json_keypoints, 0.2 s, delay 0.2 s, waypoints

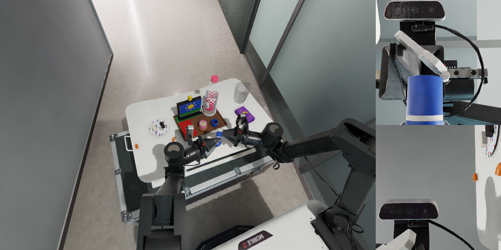R 422 -48 131, 57 82 0, 0 -1 -100, 0. L 381 -6 152, 9 -100 0, -1 0 100, 22. Camera 142 209 709, 52 -20 -83, -37 -93 0
{"right": {"points": [353.8, -146.5, 131.8, 421.7, -47.5, 141.2, 421.7, -47.6, 121.2]}, "left": {"points": [370.7, 113.1, 151.5, 381.3, -6.3, 172.9, 381.6, -6.5, 131.2]}}

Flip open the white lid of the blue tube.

{"right": {"points": [364.8, -155.0, 154.5, 435.2, -57.7, 163.8, 435.2, -57.8, 143.8]}, "left": {"points": [369.7, 113.2, 153.1, 379.7, -6.5, 162.0, 379.7, -6.3, 142.0]}}
